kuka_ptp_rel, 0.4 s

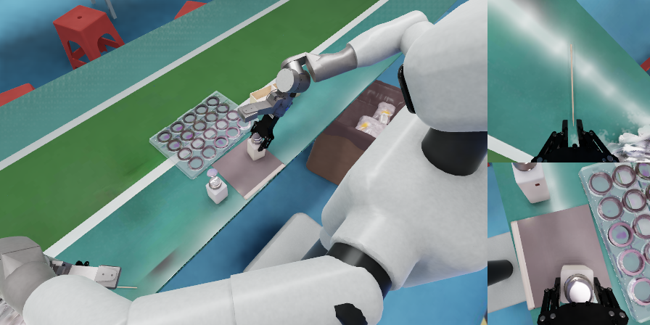R joints 83 46 -106 -100 57 41 22, 416 -81 75, 12 41 -91, 96 -28 0, 51. L joints -87 54 125 -37 23 -61 -32, 439 574 44, 0 0 -100, -66 75 0, 14. Camera 67 351 821, 37 -38 -85, -72 -70 0

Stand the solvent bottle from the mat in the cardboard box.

R: PTP_REL {A1 3.22, A2 1.61, A3 1.01, A4 -1.53, A5 0.31, A6 2.45, A7 2.63}
R: GRIP(38.8)
L: GRIP(14.1)
